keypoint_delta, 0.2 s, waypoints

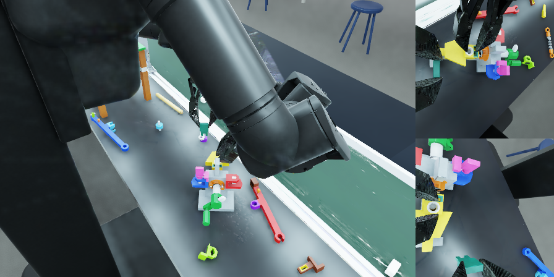R 34 615 620, -58 82 -2, -4 -1 100, 21. L -11 559 698, -2 87 -49, -100 1 6, 26. Camera 717, 0 66 75, 100 0 0

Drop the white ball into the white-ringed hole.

R500500499499500497500500506 L500500500526500499475500502
